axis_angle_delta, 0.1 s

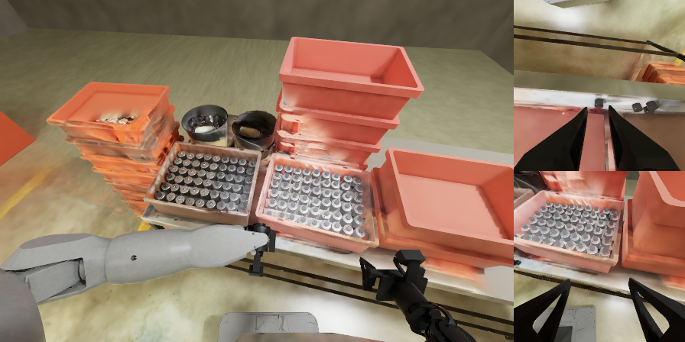R 282 -276 166, 80 -3 -60, -3 -100 1, 89. L 384 47 34, 29 -4 -96, 11 99 -1, 33. Base. Camera 159 60 743, 60 0 -80, 0 -100 0

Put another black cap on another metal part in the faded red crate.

right rotation: 0.44 0.32 -0.84 0.1
left position: 0.4 0.1 -0.4; rotation: 0.86 0.48 -0.17 0.1; gripper: 3.4
base: 0.0 0.0 0.0
